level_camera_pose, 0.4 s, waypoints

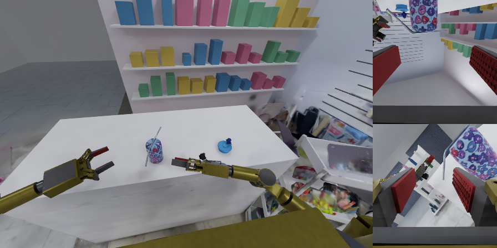R -31 455 293, -98 0 18, 12 75 65, 47. L -306 449 313, 80 -1 60, -60 0 80, 81. Base. Head -10 42. Camera 1590, 1 65 76, 100 -2 0
R492614323402500518512575565047 L423612328580499560440500580081 B500500500 E500500

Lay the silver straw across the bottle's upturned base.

done
